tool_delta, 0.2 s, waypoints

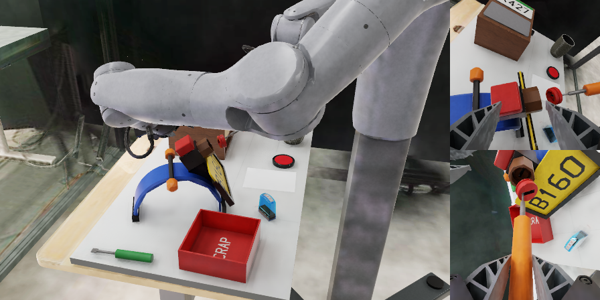R 83 430 921, -36 68 -64, 38 73 56, 20. L -97 442 861, 33 64 69, 90 -43 -4, 47. Camera 680, 0 49 87, 100 0 0

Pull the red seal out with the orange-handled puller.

R500500500500500500480 L514513499494491523499
